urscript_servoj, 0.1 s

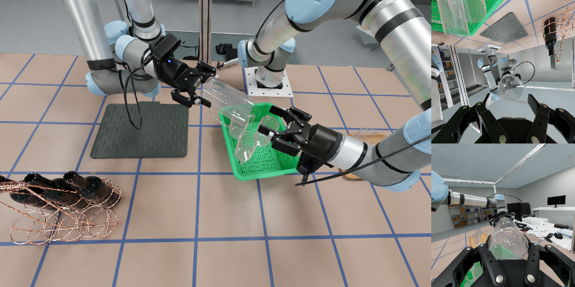R joints 100 -72 130 -235 -43 2, 462 51 355, 52 85 -3, 85 -52 -11, 74. L joints -76 -127 -62 -166 45 7, 529 174 347, -52 -85 -3, 84 -52 17, 87. Camera 819 22 710, -50 6 -86, 2 100 6
servoj([1.7516, -1.2579, 2.2648, -4.1030, -0.7420, 0.0346]) # right
rq_move(40) # right
servoj([-1.3274, -2.2169, -1.0887, -2.8909, 0.7870, 0.1148]) # left
rq_move(2) # left

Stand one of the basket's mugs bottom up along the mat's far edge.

servoj([1.5932, -1.5125, 2.3823, -3.6651, -0.6156, -0.0688]) # right
rq_move(159) # right
servoj([-1.3272, -2.0419, -1.2139, -2.5161, 0.8453, -0.0217]) # left
rq_move(0) # left
